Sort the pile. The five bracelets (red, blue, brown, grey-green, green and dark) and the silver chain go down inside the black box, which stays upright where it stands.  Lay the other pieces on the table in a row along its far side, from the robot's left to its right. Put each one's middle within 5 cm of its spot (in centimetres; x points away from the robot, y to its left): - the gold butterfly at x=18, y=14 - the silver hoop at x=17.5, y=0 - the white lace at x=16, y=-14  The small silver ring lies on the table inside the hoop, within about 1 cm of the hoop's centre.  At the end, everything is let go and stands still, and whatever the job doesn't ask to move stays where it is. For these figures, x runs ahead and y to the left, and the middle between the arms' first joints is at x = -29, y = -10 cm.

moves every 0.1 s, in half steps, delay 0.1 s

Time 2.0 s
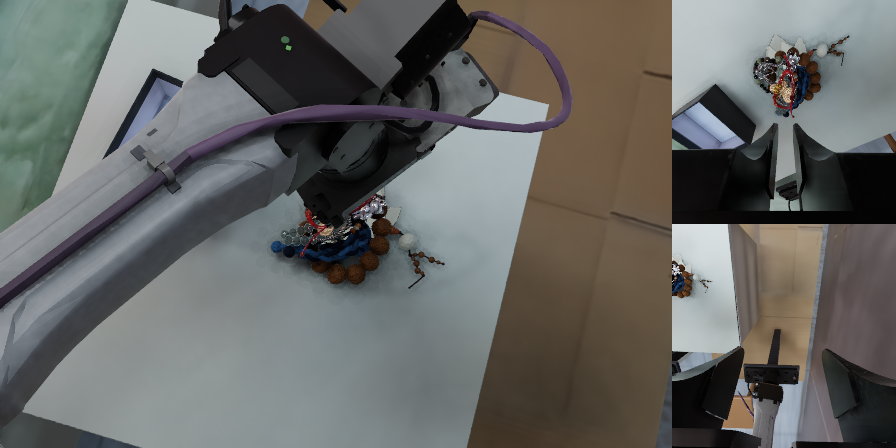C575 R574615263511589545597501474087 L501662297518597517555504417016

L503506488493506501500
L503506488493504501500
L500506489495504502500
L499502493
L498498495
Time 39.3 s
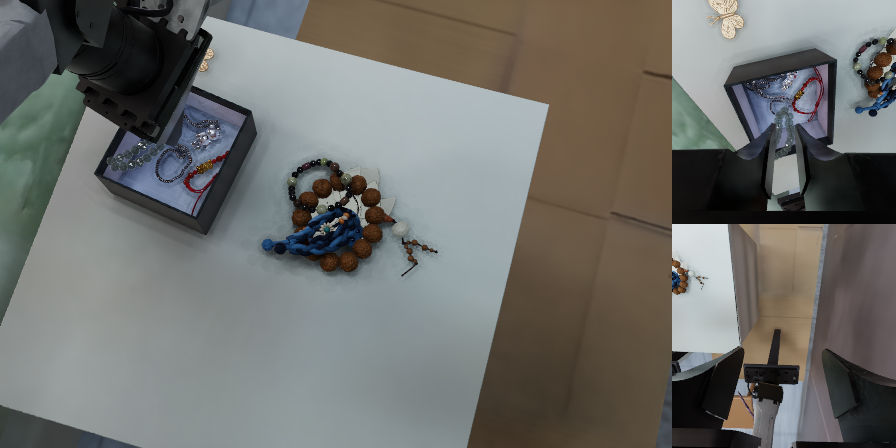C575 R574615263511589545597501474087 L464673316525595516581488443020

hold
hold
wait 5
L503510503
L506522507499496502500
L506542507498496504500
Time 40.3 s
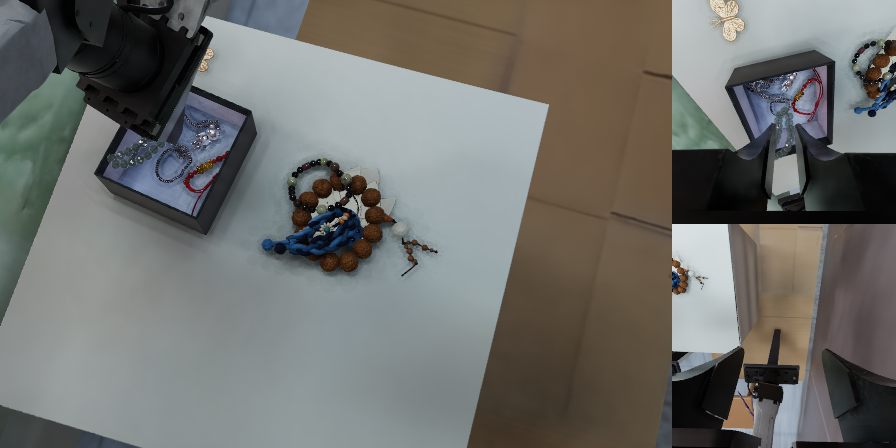C575 R574615263511589545597501474087 L464672316526595517581488442020

L505562504493496506500
L499574497491496507500
L492586488486494507500
L490584478483494508500
L488574477483494508500
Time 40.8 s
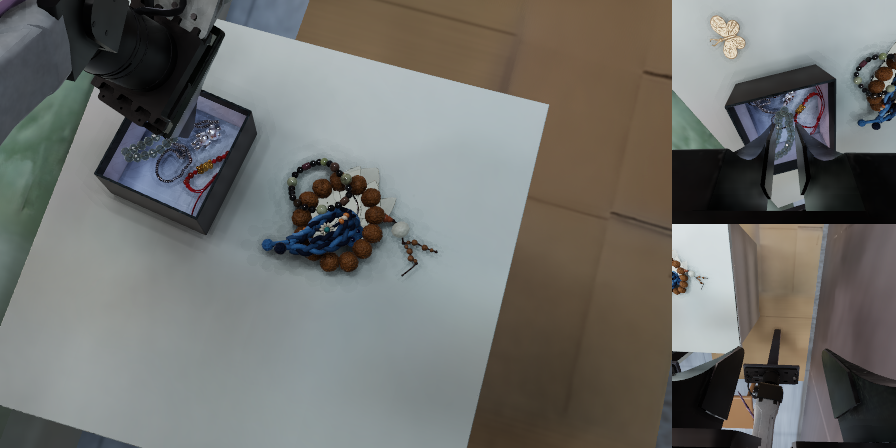C575 R574615263511589545597501474087 L466676319527594519580490441020

L489560480486494507500
L490552483486494507500
L489550480486494507500
L489548480486494507500
L489548480486494507514
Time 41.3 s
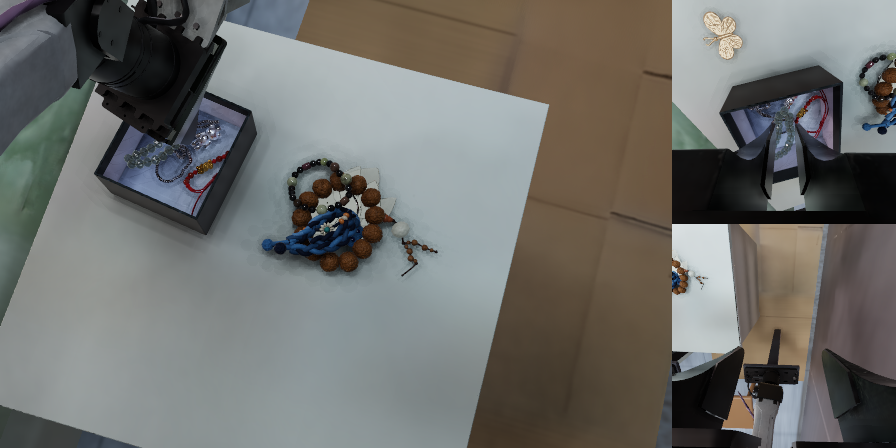C575 R574615263511589545597501474087 L466679318527594519580489441020

L490548478485494509509
L491540481486494507505
L492524488491496505500
L493508497
L496500500
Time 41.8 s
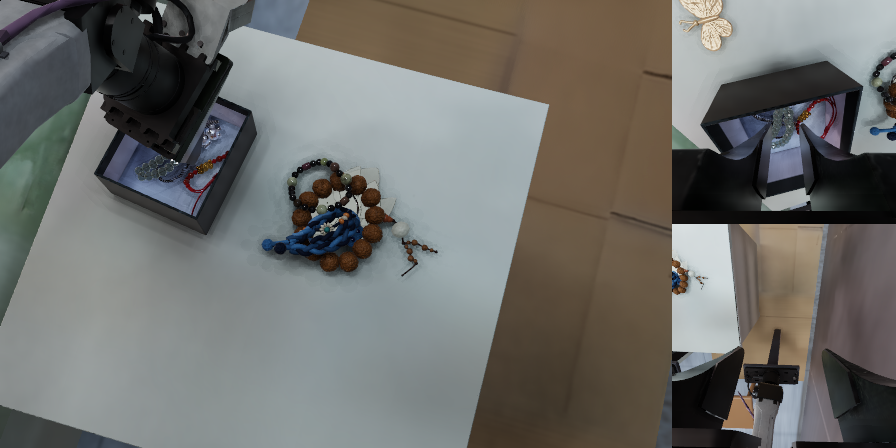C575 R574615263511589545597501474087 L465685316524596513582488444030

hold
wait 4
L499484497
L499468493497500501500
L505430493500512504500
L511392494502524505500
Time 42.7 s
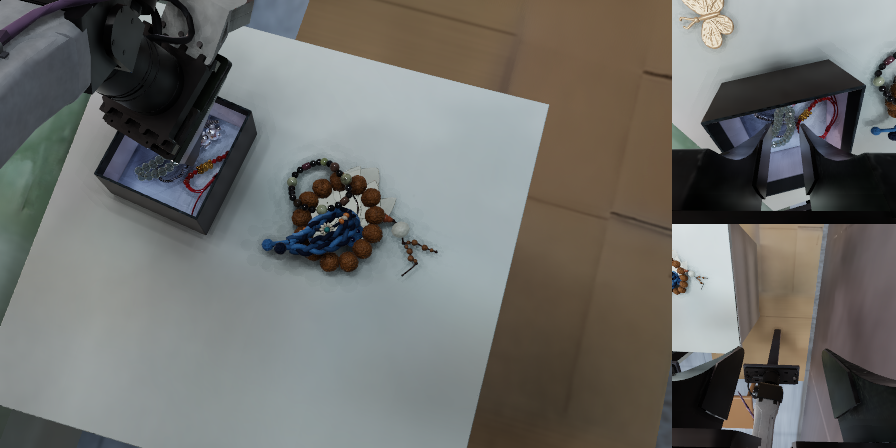C575 R574615263511589545597501474087 L465683315523597512582488444030

L546380494509544508495
L574386480510560511495
L606422465512568514492
L622452465514570513495
L599498477512558512494
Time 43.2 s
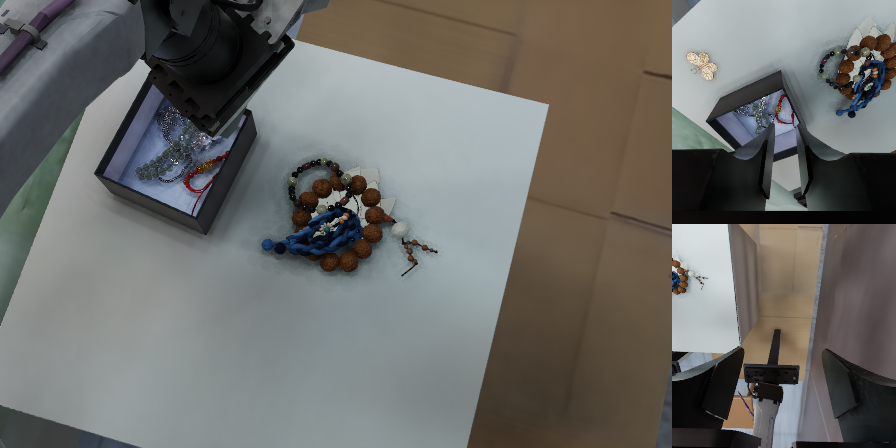C575 R574615263511589545597501474087 L483667315523596514559498419020

L574532490511548509500
L535546500505528509500
L510542507502514505500
L501526507503508503500
L501514507502506501500
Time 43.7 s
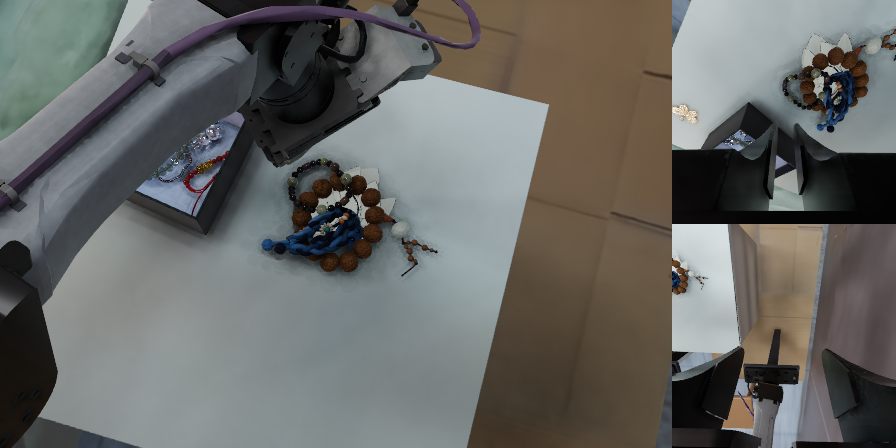C575 R574615263511589545597501474087 L492674311520597510543500410018

L501504507504506500500
L501502507503506499500
L502502505
L500502504
hold
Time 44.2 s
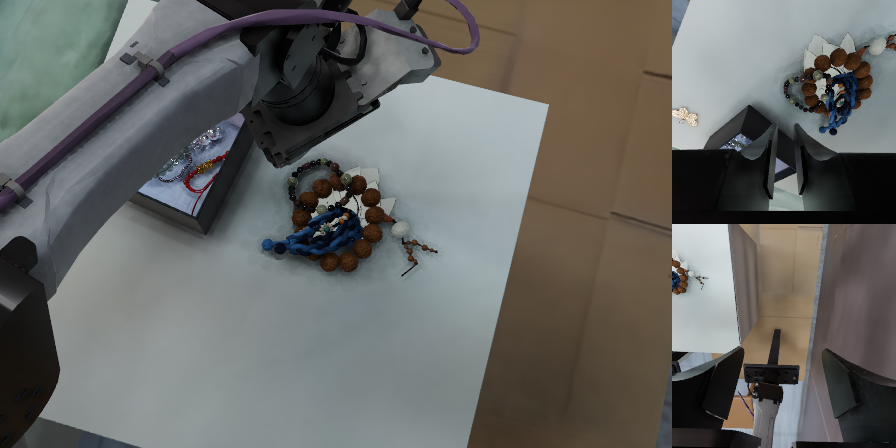C575 R574615263511589545597501474087 L492674312521597511542501409018

hold
hold
hold
hold
hold
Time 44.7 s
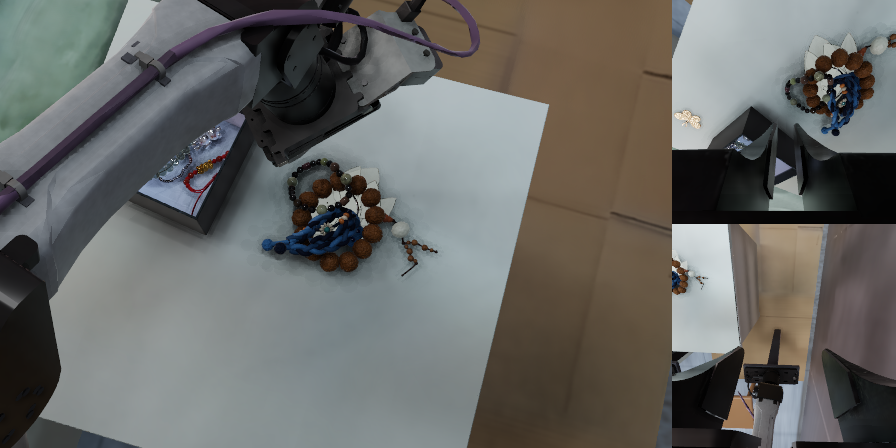C575 R574615263511589545597501474087 L492674312521597511540502408018

hold
L507512505503492499500
L512524512506486496500
L514550513506480496500
L514568513503474497500
L513568510503480499500
L513556510502486501500
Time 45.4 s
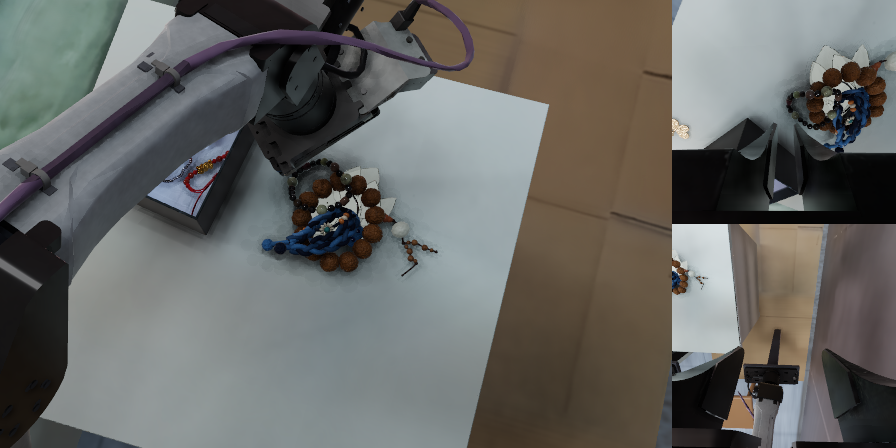C575 R574615263511589545597501474087 L492685313520597512547501412018

L514538508502492501500
L513528506502494501500
L508520501
L503516497
L503514497
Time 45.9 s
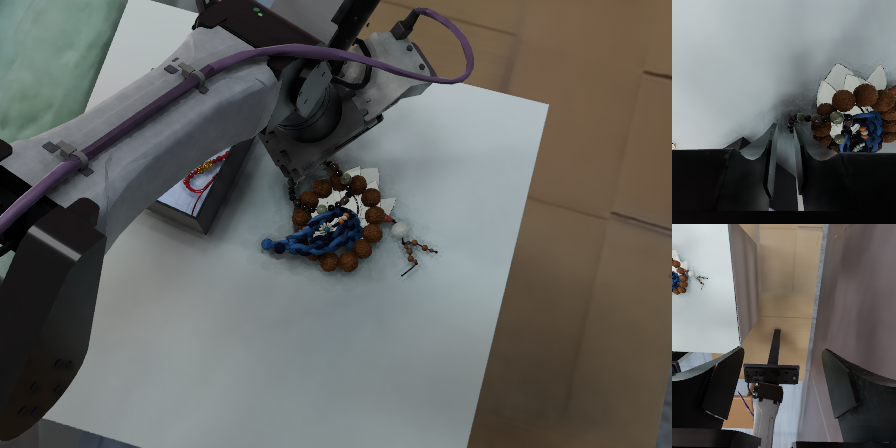C575 R574615263511589545597501474087 L494689314520597513549502413018

L502514496
L502514496
L499512497
L499506497499498502482
L499506497499500502482
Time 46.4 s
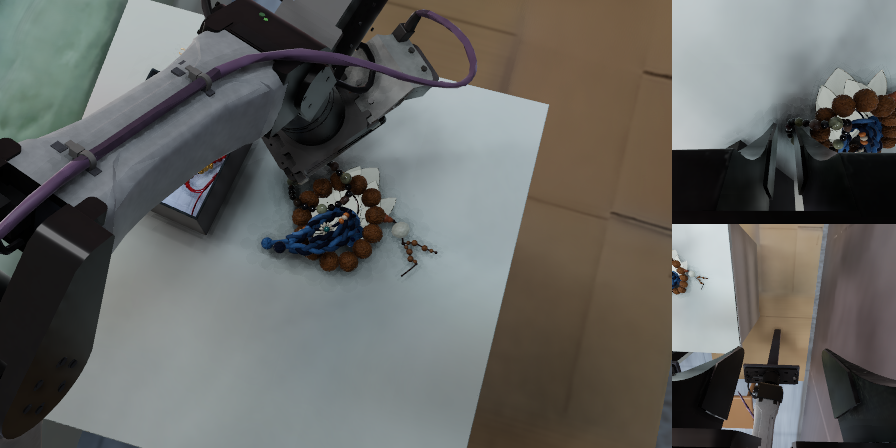C575 R574615263511589545597501474087 L495690313520597513551501414007

L496506498499500502493
L496504500499500502495
L496506500499500502495
L496506500499500502495
L496506500
L496504500
L496506500
L496506500
L496506500
L496506500
L496506500
L496504500
L496504500
L496506500
L496506500
L496504500
L496506500
L494492499
L493478497
L489442495498498506495
L485406494496498509495
L471360501497494516495
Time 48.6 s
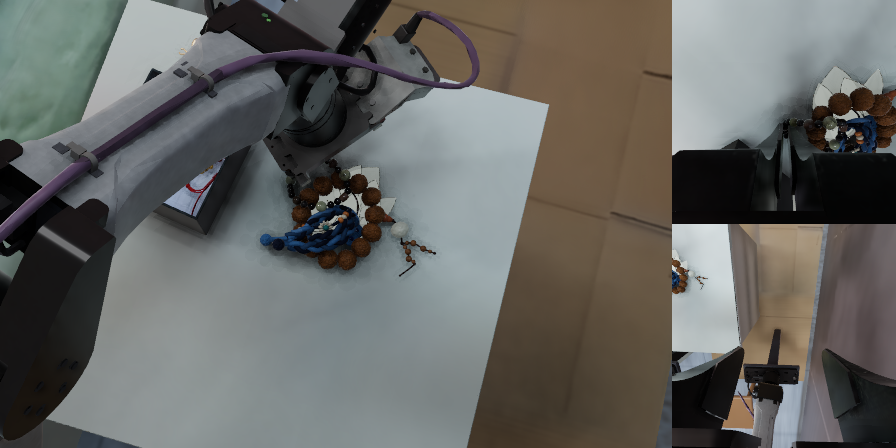C575 R574615263511589545597501474087 L494687313518598513551502414005

L456330505500492520495
L413350506499490528495
L369382505496486535495
L334436511497488538495
L320466525500492535495
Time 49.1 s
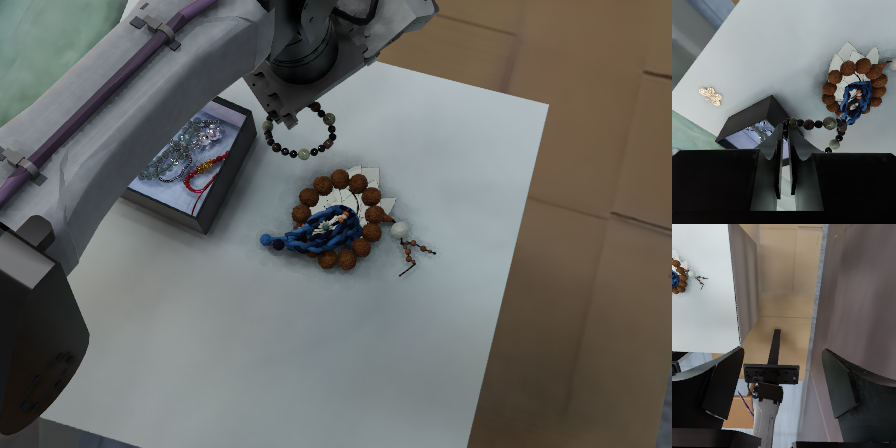C575 R574615263511589545597501474087 L487668319507598517555510417005

L352496521503496529495
L389514509503498523495
L440510498503502514495
L474502495504506506495
L488484502506506501495
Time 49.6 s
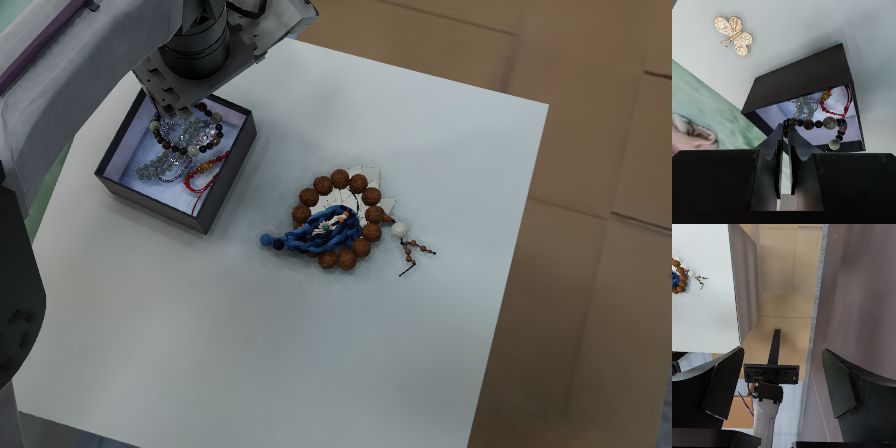C575 R574615263511589545597501474087 L463676321489599511559515421005

L492474503507504499495
L493466506507504499495
L492464503507504499495
L493464501507504499495
L493464501504504500495
